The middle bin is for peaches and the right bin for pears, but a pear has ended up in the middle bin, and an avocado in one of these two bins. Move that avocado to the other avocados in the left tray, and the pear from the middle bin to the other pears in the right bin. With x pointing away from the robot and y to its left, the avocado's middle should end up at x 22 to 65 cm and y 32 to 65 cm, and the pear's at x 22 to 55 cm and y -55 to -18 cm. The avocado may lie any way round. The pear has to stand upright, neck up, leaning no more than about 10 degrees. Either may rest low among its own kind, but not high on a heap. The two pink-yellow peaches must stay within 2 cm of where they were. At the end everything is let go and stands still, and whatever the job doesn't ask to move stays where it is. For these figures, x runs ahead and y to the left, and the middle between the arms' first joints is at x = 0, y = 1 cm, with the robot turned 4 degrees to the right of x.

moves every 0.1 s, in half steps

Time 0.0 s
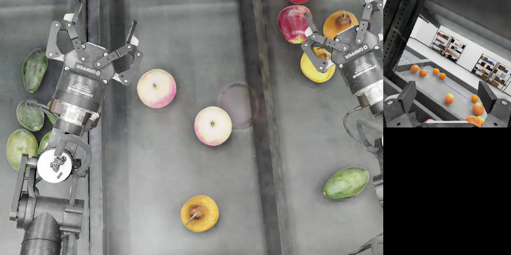C573 R557726375461487591585456530087e586709261 L470712370531480593407473525088e443718247

R509520478495492490494
R518540457489486479494
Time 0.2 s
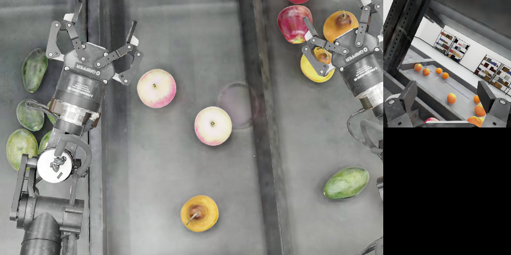C573 R556727373458489590582454533085e587710260 L470712370531480593407473525088e443718247

R526538463491492482500
R524538463491490482500
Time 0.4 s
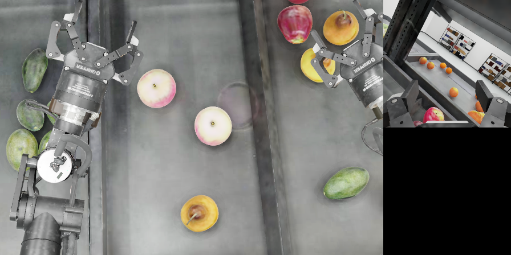C573 R560731368453497588576449539082e592711255 L470712370531480593407473525088e443718247

R520544453487484477500
R524536463491490482500
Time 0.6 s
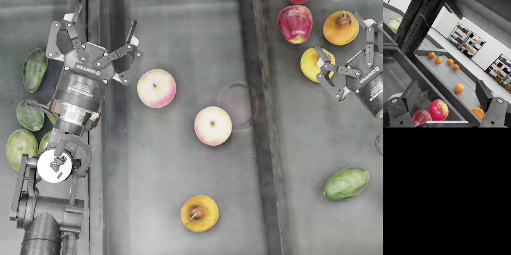C573 R562735364448504585570445545082e596712253 L470712370531480593407473525088e443718247

R526536463491490482500e545494480
R522546453487484477500e549490479
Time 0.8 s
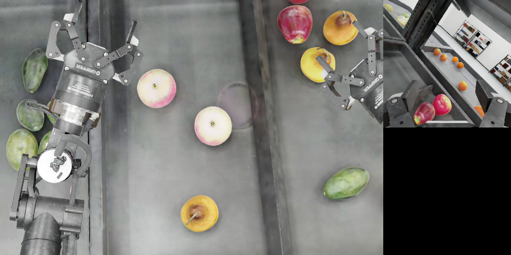C573 R563739359444510582564442551082e600711251 L470712370531480593407473525088e443718247

R526536465491490482500
R524534465491490482500
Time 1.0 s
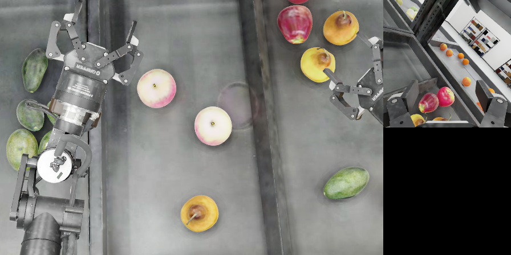C573 R565742356442517580558440555082e604710249 L470712370531480593407473525088e443718247

R520544453489484477500
R524534465491490482500
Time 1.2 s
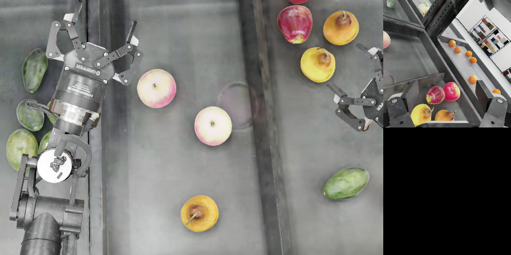C573 R567746352440524576551438560082e607710247 L470712370531480593407473525088e443718247

R522534463491490482500
R522542453489484477500
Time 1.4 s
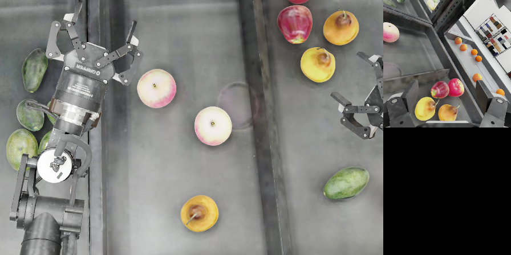C573 R569749348438531572543437564082e609709246 L470712370531480593407473525088e443718247

R522536463491488482500e538476494
R522534465491490482500e540472496
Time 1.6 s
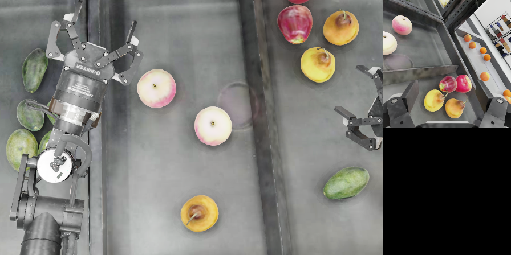C573 R571754343437537568536437568082e613706245 L470712370531480593407473525088e443718247

R528538457489486475500
R524528467493490482500
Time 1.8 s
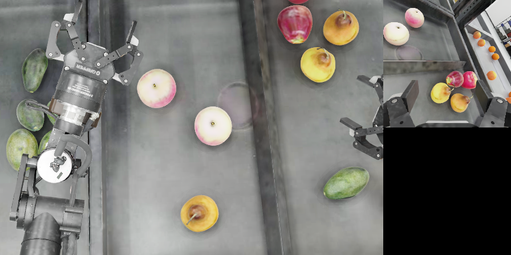C573 R573757340437544564528437572082e616704245 L470712370531480593407473525088e443718247

R522532465491488482500
R522544453487484477500
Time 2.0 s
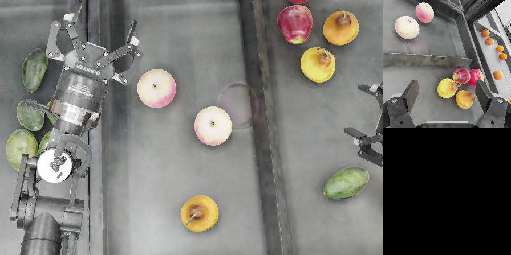C573 R574759337437549560523437575082e617703244 L470712370531480593407473525088e443718247

R520530467491490482500e528472503
R520528465493488482500e528468505
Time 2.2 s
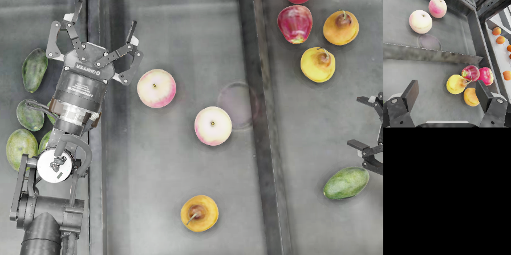C573 R576764331438557554513440579082e620700244 L470712370531480593407473525088e443718247

R528534459491484476500
R524526471493490484500
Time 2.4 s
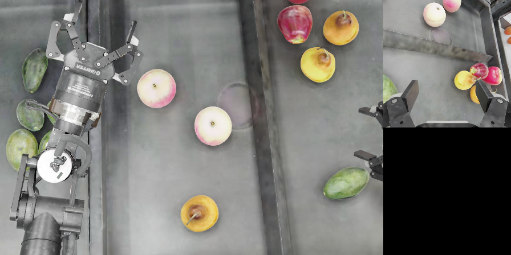C573 R579767327440564549504442581082e622698244 L470712370531480593407473525088e443718247

R520528469493490484500
R522540455489484477500e518472509
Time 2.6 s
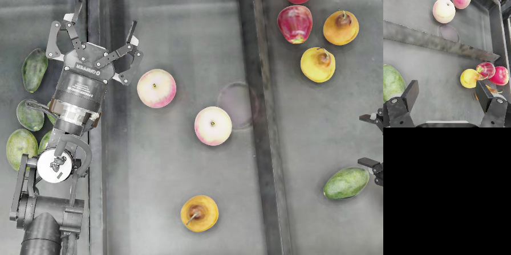C573 R581771323442569543496445583082e623697244 L470712370531480593407473525088e443718247

R518530465491488484500e517470513
R523524475493490482500
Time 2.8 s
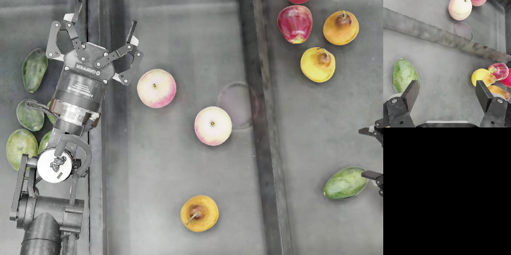C573 R583775319445574538489448585082e624695245 L470712370531480593407473525088e443718247

R524534465491486476500
R516530469493488484500
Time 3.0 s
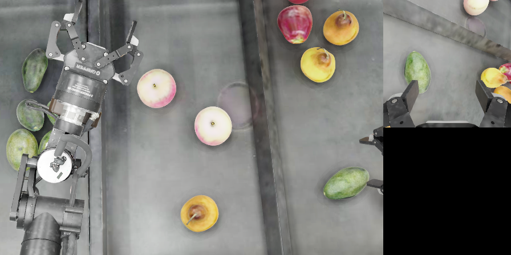C573 R585778315449580533481452586082e625694246 L470712370531480593407473525088e443718247

R513528473493488486500
R518538467491488480500e501482522
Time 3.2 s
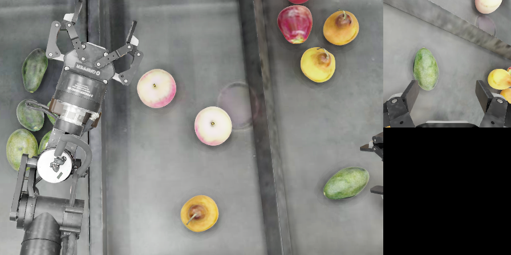C573 R586782312453584528474456586082e624693247 L470712370531480593407473525088e443718247

R514536471491488482500e501480524
R510524493497492488500
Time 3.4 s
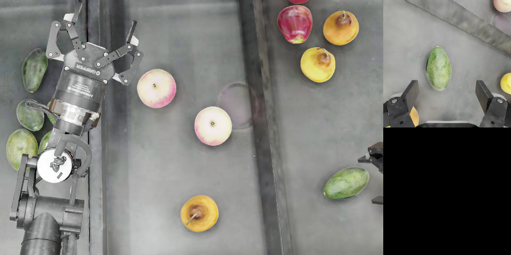C573 R588785309457587524468461586082e624692249 L470712370531480593407473525088e443718247

R504522502498496492500
R494526496496496496500
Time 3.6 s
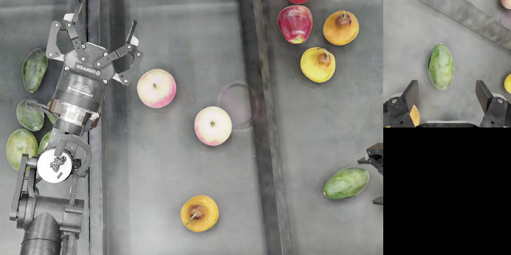C573 R588788309459588523466462586082e623693250 L470712370531480593407473525088e443718247

R496520500
R496516498498498496500e493494520
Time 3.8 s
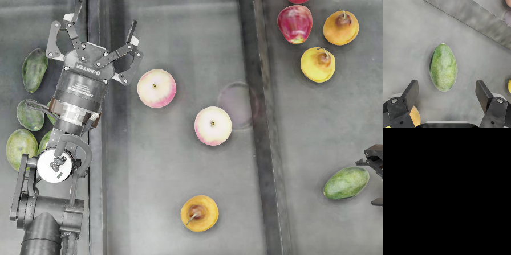C573 R588789309459589522465463586082e622694251 L470712370531480593407473525088e443718247

R496514500e493490522
R500508508500496496500
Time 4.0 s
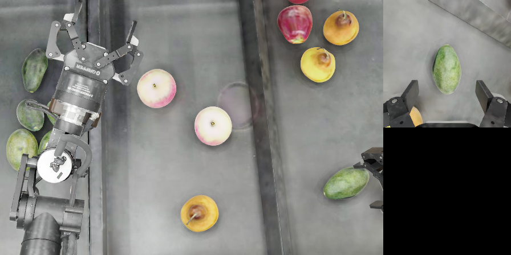C573 R587791308461590520464465586082e621692253 L470712370531480593407473525088e443718247

R500510506
R496512500
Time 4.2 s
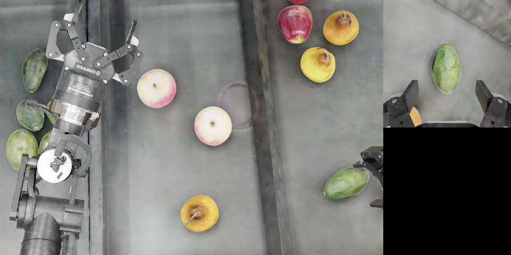C573 R587792308462590520463465586082e620693254 L470712370531480593407473525088e443718247

R498508500
hold
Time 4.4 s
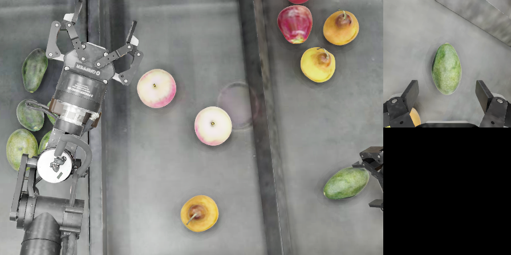C573 R587793308461590520463465586082e620693254 L470712370531480593407473525088e443718247

hold
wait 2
R490526503500498498500
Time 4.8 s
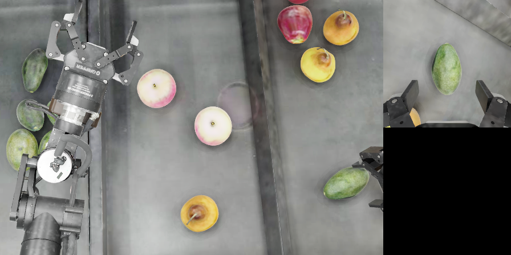C573 R587794308462590520462465586082e619694255 L470712370531480593407473525088e443718247

R482544507
R476540507
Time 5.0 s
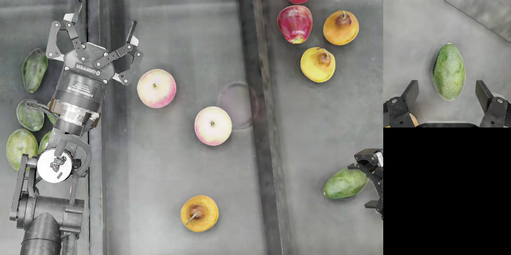C573 R586799309462591520462466586082e615697256 L470712370531480593407473525088e443718247

R480532509
R484528507
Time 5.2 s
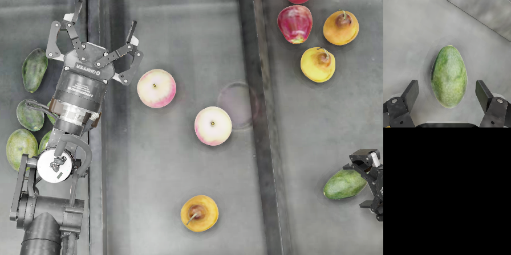C573 R585802309462591520462466586082e612699257 L470712370531480593407473525088e443718247

R484524505
R490516505
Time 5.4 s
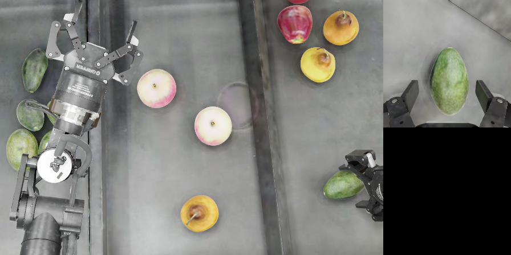C573 R583804310462590519462466586082e609701258 L470712370531480593407473525088e443718247

R492512506
R492512506
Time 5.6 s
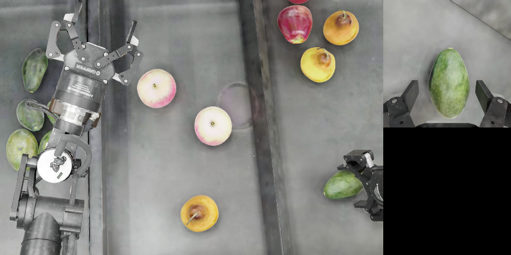C573 R583805310462590520462466586082e607702259 L470712370531480593407473525088e443718247

R492512504
R492512504
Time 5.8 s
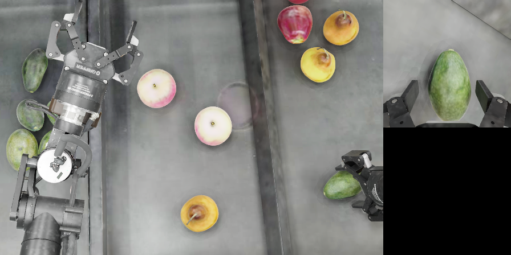C573 R582807310462590519462466586082e604703260 L470712370531480593407473525088e443718247

R492512506
R492508506
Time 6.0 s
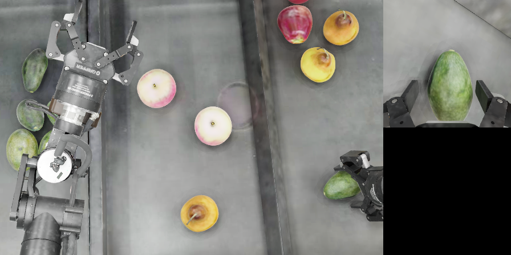C573 R582808310462590519462466586082e602704260 L470712370531480593407473525088e443718247

R494502504500500500460
R498500504500500500460
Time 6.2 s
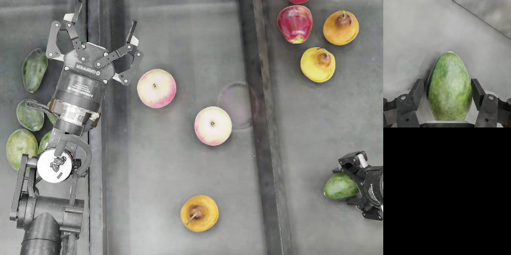C573 R581809310462590519462466586063e601704261 L470712370531480593407473525088e443718247

R500498502500500500460
R500500502500500498460
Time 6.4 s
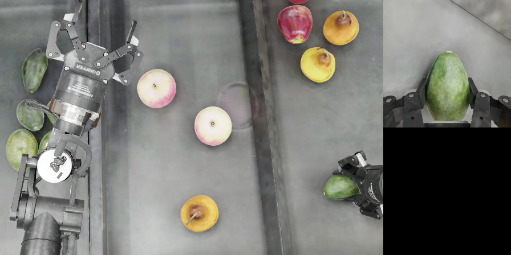C573 R581809311462590520462465586057e601704261 L470712370531480593407473525088e443718247

R502500500500500498460
R502500500500500500460
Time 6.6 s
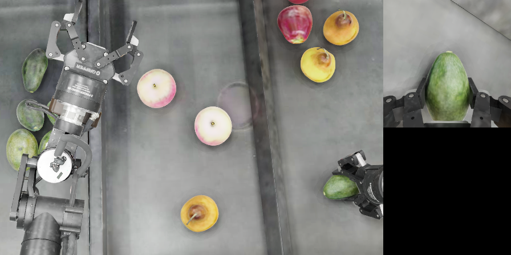C573 R581808311462591519462466586057e601704261 L470712370531480593407473525088e443718247

hold
hold
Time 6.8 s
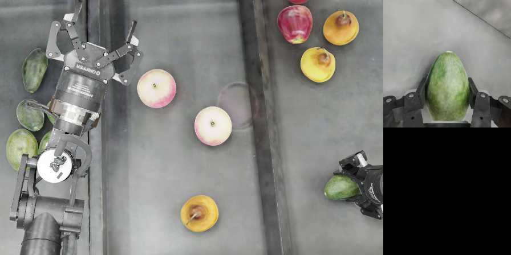C573 R582809311462591519462466586057e601704261 L470712370531480593407473525088e443718247

hold
hold
R500476500502498500490 L513516479494504498494
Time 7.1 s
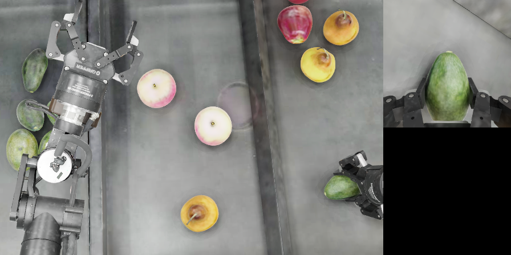C573 R581808311462591519461465585057e603703260 L470712370531481593407474526087e443718246

R502452498504496502490 L526534455486510497494
R512442497506498502490 L531544446482512497500
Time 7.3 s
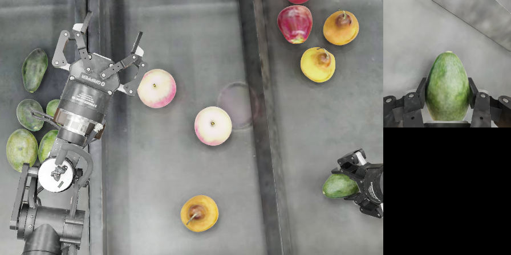C573 R580803311461590520460463584057e609700258 L474716365535485592408476531082e442719241

R502450496510496503490 L527542445484510497500e468506452
R482456495516492505490 L527542445484510497500e462500456
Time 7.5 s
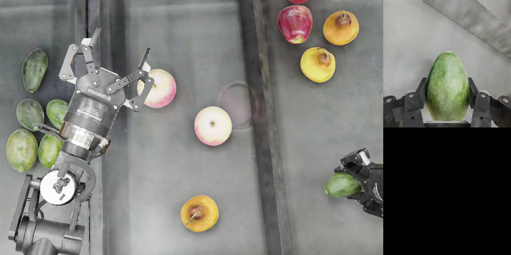C573 R579798310459588524459459581057e615697256 L477720360538490592409480536082e440720237

R474460493516492505490 L527546445484510499500
R468468490516492505490 L527542445484510497500
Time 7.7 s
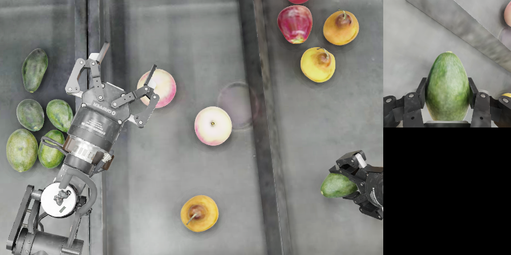C573 R575794310457586528457454577057e618696254 L480724355542495591410483540082e438720232

R460472494516492505490 L529542443482512497500
R456476492516492507490 L527542445484510497500e472494466
